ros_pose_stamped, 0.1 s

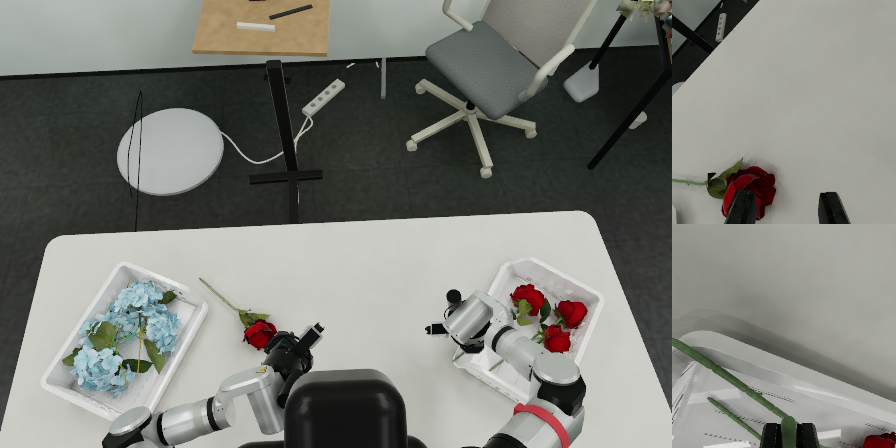R 367 -400 92, 5 -25 -97, 99 -8 7, 5. L 335 77 218, 62 -20 -76, -64 -70 -33, 35. Camera 44 -10 1417, 46 -2 -89, -4 -100 0
right_pose: {position: {x: 0.3673, y: -0.4003, z: 0.0917}, orientation: {x: 0.733, y: 0.668, z: -0.067, w: 0.108}}
right_gripper: {position: 0.0053}
left_pose: {position: {x: 0.3345, y: 0.0769, z: 0.2177}, orientation: {x: -0.853, y: 0.387, z: -0.346, w: 0.038}}
left_gripper: {position: 0.0350}

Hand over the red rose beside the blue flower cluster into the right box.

right_pose: {position: {x: 0.3682, y: -0.3977, z: 0.0775}, orientation: {x: 0.731, y: 0.667, z: -0.079, w: 0.121}}
right_gripper: {position: 0.0000}
left_pose: {position: {x: 0.3345, y: 0.0769, z: 0.2177}, orientation: {x: -0.854, y: 0.387, z: -0.346, w: 0.038}}
left_gripper: {position: 0.0360}
